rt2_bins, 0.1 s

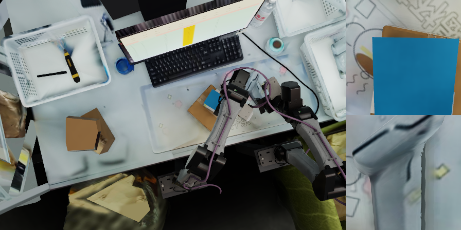R 268 -219 93, 46 11 -88, 24 -97 0, 90. L 264 -43 145, -11 -15 -98, -69 72 -3, 90. Camera 216 207 1247, 6 -1 -100, -26 -97 0

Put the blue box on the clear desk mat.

0 128 128 128 128 128 128 0 128 128 128 128 128 128 0
